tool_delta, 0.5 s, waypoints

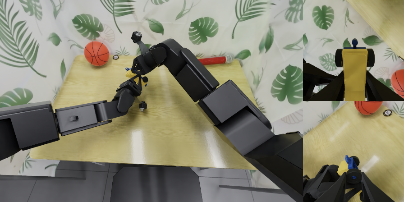R -66 409 392, -66 72 21, 55 28 78, 26. L -66 455 386, 36 7 93, -66 72 20, 30. Base. Camera 579, 0 86 51, 100 0 0

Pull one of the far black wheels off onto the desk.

R490505474497498497475 L501498500501500500470 B500500500
